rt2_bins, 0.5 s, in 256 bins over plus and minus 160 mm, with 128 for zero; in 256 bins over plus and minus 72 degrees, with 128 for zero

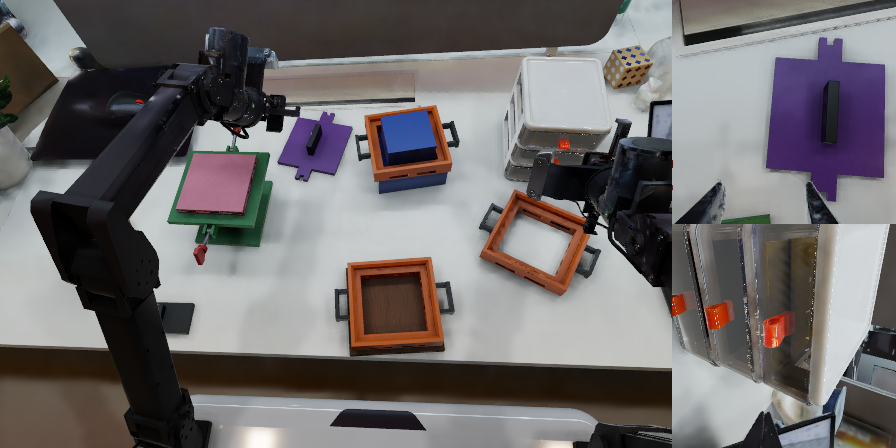R 424 -323 156, 84 -11 -53, 52 -7 85, 0. L 538 218 151, 56 -10 -83, -16 -99 1, 36. Camera -11 -9 742, 48 12 -87, 6 -99 -11

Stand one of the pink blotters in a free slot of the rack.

0 128 128 128 128 128 128 255 69 216 139 129 132 144 151
